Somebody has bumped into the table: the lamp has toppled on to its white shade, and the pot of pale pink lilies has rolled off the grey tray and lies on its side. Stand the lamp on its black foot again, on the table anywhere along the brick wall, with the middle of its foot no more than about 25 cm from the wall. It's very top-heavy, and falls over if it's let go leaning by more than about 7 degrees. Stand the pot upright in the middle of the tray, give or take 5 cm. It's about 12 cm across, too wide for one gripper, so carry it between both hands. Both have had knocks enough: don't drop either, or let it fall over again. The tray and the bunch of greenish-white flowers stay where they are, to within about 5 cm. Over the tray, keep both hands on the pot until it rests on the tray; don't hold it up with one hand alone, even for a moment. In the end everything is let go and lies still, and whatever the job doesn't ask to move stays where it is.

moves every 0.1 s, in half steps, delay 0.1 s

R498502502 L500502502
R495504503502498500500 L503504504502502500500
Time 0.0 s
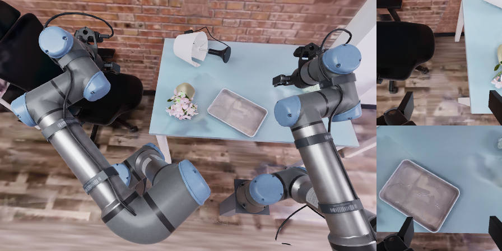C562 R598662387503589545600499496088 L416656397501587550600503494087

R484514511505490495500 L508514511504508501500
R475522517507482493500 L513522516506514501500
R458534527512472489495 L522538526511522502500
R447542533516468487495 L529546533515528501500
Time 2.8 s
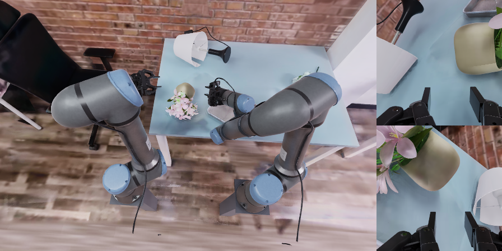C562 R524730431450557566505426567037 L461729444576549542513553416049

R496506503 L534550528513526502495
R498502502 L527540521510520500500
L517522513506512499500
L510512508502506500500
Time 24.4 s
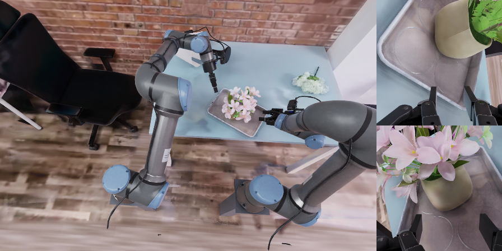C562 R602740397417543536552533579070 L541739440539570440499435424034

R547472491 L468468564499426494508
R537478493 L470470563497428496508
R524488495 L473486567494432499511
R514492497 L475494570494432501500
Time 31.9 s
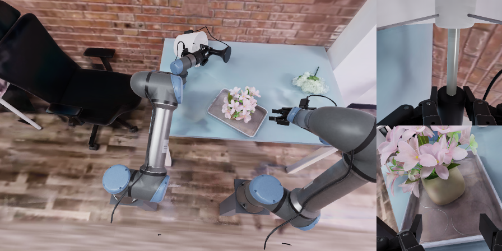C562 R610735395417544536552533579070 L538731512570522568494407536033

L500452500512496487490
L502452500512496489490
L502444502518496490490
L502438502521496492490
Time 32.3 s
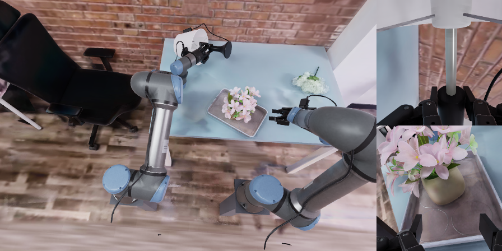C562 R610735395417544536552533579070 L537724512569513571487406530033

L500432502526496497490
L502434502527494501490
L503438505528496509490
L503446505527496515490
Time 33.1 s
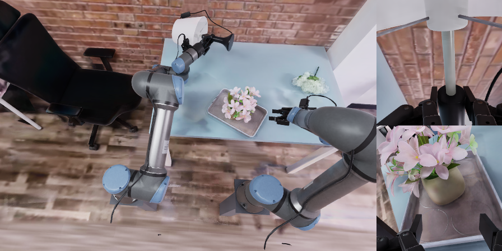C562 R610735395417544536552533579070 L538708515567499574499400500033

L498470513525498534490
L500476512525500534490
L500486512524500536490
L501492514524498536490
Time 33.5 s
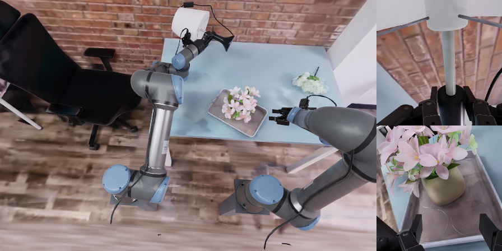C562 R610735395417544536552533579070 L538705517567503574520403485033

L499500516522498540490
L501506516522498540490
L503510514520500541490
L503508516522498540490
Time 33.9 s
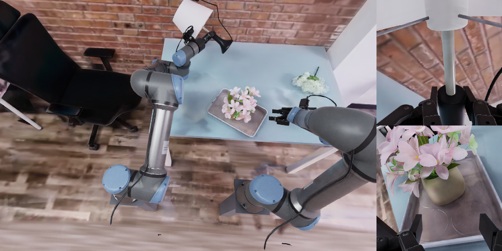C562 R610735395417544536552533579070 L538707520564510576547416472033

L503508516522498540490
L503506516522498540490
L503510514522500540490
L501514514522498540490
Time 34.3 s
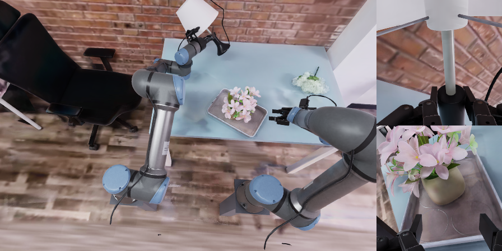C562 R610735395417544536552533579070 L538710523560516578566435463033

L501518514522498540490
L501526514520498541490
L502526512520500541490
L502528512522500540490
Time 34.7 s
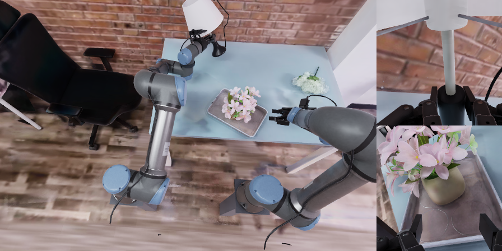C562 R610735395417544536552533579070 L538714525555520581579457457033

L502528512522498540490
L502530512522498540490
L502528510520498539490
L502530510519500535490
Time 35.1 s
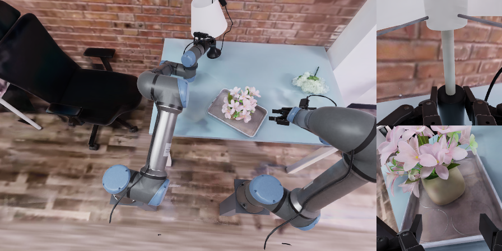C562 R610735395417544536552533579070 L538720528549522584587484454033

L501530506515500525490
L503532504512500520490
L502526502506500511490
L502520502503500505490
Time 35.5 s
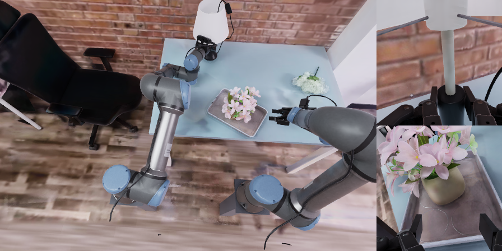C562 R610735395417544536552533579070 L538728529545523587588504453033

L500508500
L500502500
hold
hold
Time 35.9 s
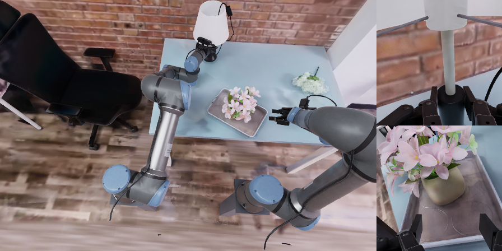C562 R610735395417544536552533579070 L538729529545523587588504453033

L502496500
L502496500
L500496500
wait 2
L500500500495500505490
L500502500489500508490
L500502500489500508490
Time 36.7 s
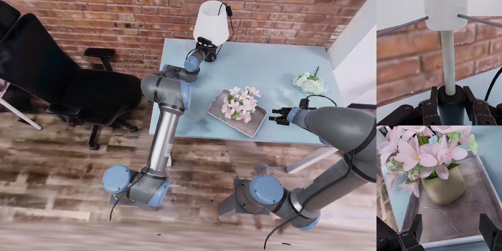C562 R610735395417544536552533579070 L538730529544527586588505453033

L502498500495500503490
L500500500
L500500500498500502490
L500502500
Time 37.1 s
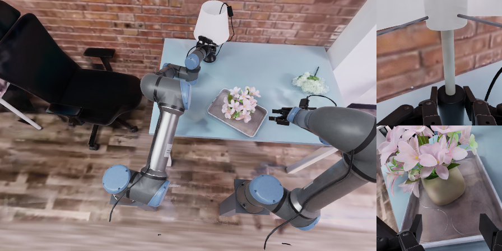C562 R610735395417544536552533579070 L538730529543529585588505453033

L500504500
hold
L500502500
L500504500
L500506500
L500508500
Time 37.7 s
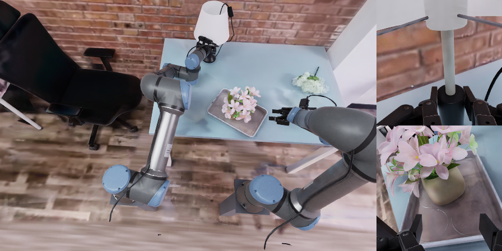C562 R610735395417544536552533579070 L538731529543530585588506453033

L500508500
L500506500
L500508500
L500510500
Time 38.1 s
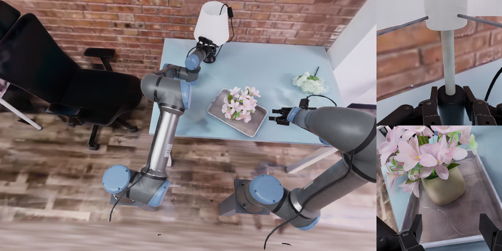C562 R610735395417544536552533579070 L538732529543530585588506453033

L500512500
L500512500
L500500500
L500500500500500500490
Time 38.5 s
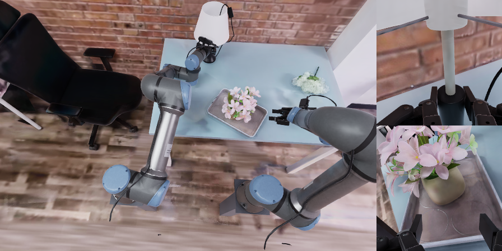C562 R610735395417544536552533579070 L538732529543529585588506453033

hold
hold
hold
hold
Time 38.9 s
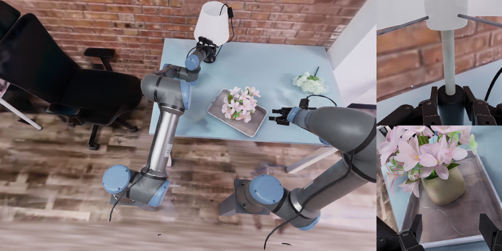C562 R610735395417544536552533579070 L538732529543529585588506453032

L500504500
L500504500
L500504500500500500536
L500504500500500500536
L500504500500500500536
L500504500500500500527
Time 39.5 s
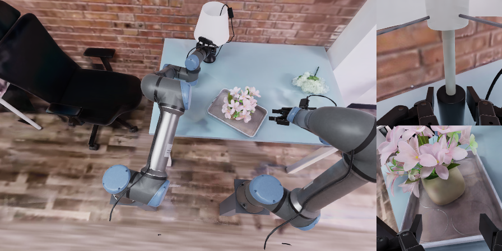C562 R610735395417544536552533579070 L538732529543529585588506453047

L500504500500500500515
hold
hold
hold
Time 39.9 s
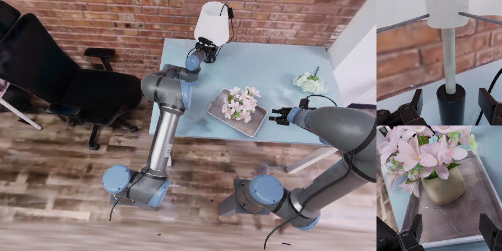C562 R610735395417544536552533579070 L538732529543529585588506453068

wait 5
L497498496
L496498493
L487498476
L480492463
L468492443
L464490432
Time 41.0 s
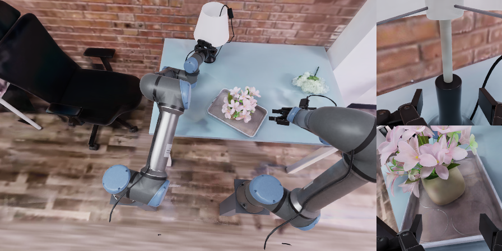C562 R610735395417544536552533579070 L536733522543529585588506453068

L458488421
L455484417
L452480414
L451476410
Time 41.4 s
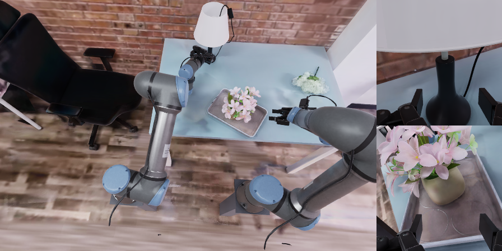C562 R610735395417544536552533579070 L529732509543529585588506453068

L457476419
L462478432
L476484460
L485488476
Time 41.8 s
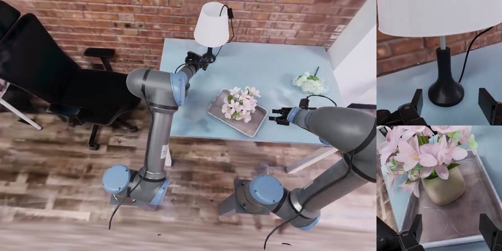C562 R610735395417544536552533579070 L522730495543529585588506453068

L495492493
L495494497
L498494500
L498494500
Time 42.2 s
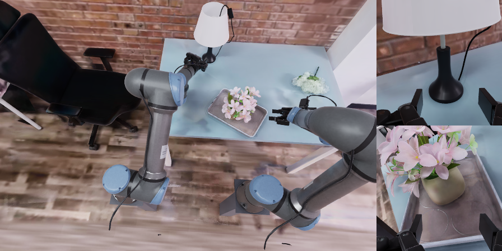C562 R610735395417544536552533579070 L520729493543529585588506453068

L500496500
hold
hold
hold
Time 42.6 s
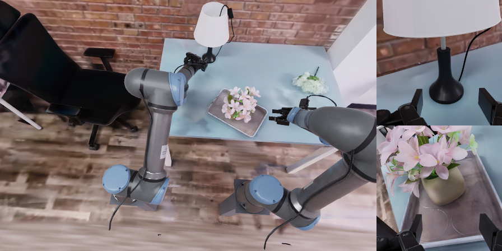C562 R610735395417544536552533579070 L520728493543529585588506453068

hold
hold
hold
hold
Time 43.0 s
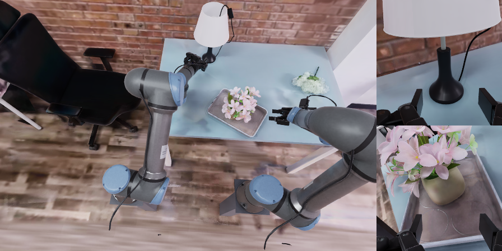C562 R610735395417544536552533579070 L520728493543529585588506453068

hold
hold
hold
hold
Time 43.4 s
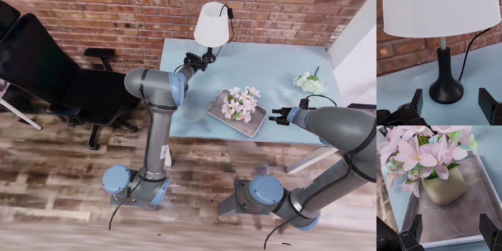C562 R610735395417544536552533579070 L520728493543529585588506453068

hold
hold
hold
hold
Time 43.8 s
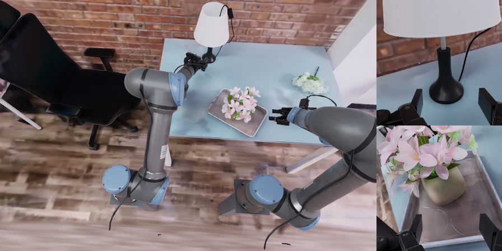C562 R610735395417544536552533579070 L520728493543529585588506453068

done
